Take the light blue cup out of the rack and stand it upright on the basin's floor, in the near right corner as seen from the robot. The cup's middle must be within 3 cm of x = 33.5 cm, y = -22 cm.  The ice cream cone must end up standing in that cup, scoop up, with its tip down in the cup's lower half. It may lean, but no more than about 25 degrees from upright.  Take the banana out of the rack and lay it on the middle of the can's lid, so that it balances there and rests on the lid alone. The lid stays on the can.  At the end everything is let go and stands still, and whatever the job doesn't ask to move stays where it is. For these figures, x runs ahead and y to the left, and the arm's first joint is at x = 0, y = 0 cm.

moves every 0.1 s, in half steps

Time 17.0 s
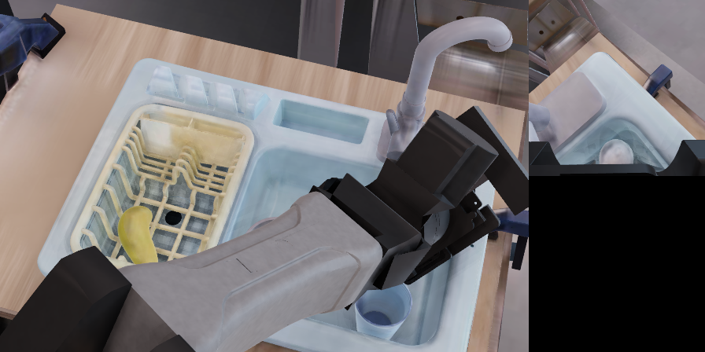C558 R533680345539574555556529422045

hold
hold
hold
hold
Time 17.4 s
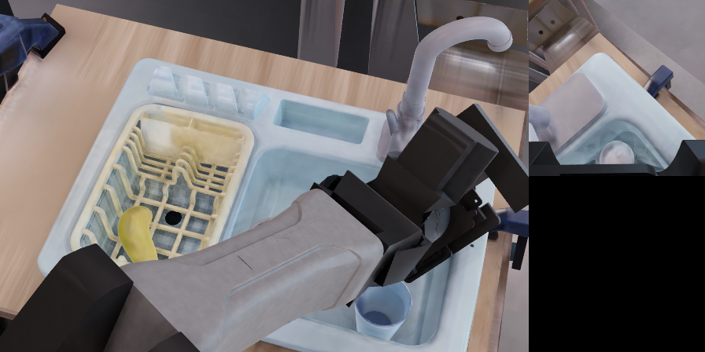C558 R533680345539574555556528422045

hold
hold
hold
hold
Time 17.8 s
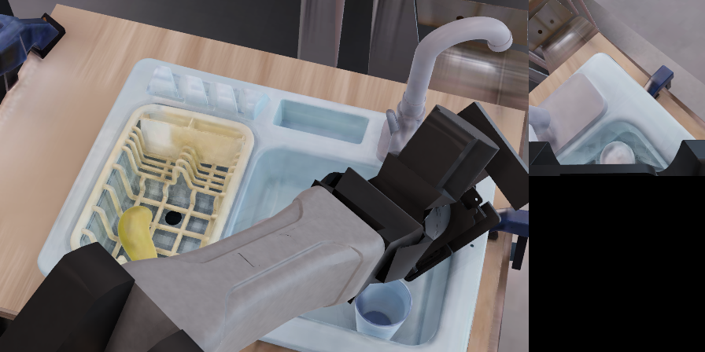C558 R533680345539574554556528422045

R501500498500500500495
R501500498500500500495
R501500498500500500490
R501498498500500500490
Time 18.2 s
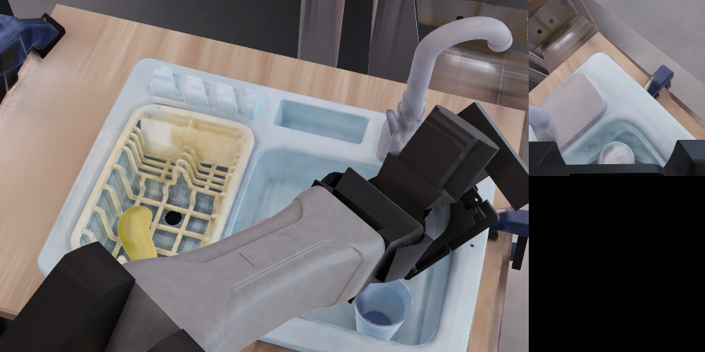C558 R533680345539574554556528422039

R501498498500500500495
R501498498500500500490
R501498498500500500495
R501498498500500500495
